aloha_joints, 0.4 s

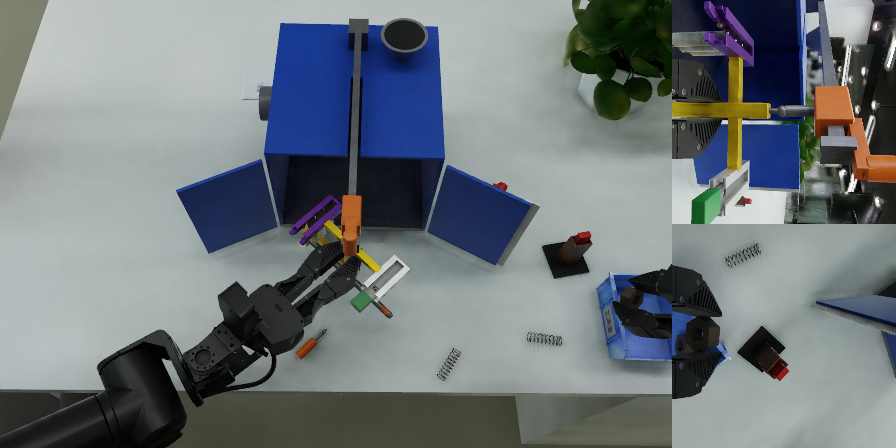R joints 41 -70 -38 -130 -28 50 37, 436 -402 115, 50 19 -84, 74 -61 30, 35. L joints -38 51 -76 -104 47 -17 11, 492 -2 136, 70 -71 -7, -71 -70 -1, 14. Camera 159 4 871, 46 2 -89, 1 -100 -1
[-0.665, 0.898, -1.321, -1.819, 0.821, -0.301, 0.198, 0.13, 0.718, -1.229, -0.667, -2.267, -0.490, 0.875, 0.645, 0.32]

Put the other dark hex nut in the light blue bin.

[-0.665, 0.898, -1.321, -1.819, 0.821, -0.301, 0.198, 0.00, 0.834, -1.182, -0.772, -2.189, -0.342, 0.790, 0.775, 0.00]
